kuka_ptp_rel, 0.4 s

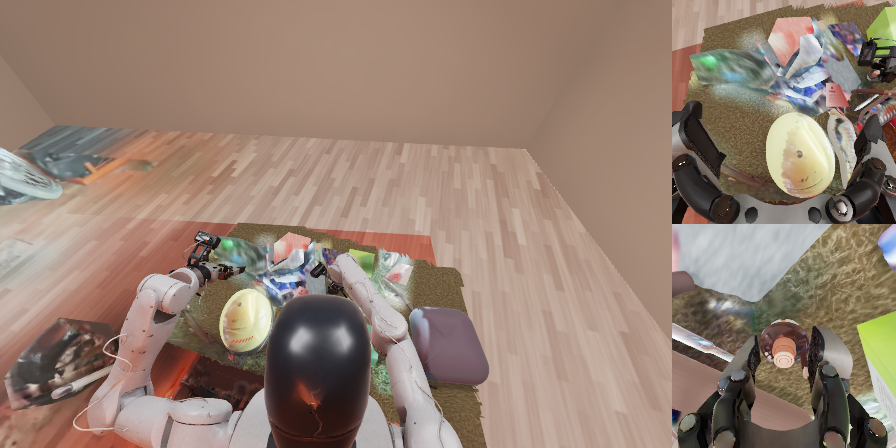R joints -4 -97 -5 -23 -9 -22 67, 571 -12 27, 10 14 -98, 82 -58 0, 44. L joints 61 -27 -107 -122 16 10 -80, 455 344 388, 80 -21 -57, -27 -96 -2, 121. Camera -45 -34 1146, 68 3 -73, 6 -100 2

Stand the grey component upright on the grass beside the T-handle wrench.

R: PTP_REL {A1 6.63, A2 7.95, A3 3.06, A4 -17.18, A5 3.52, A6 7.79, A7 8.21}
R: GRIP(0.0)
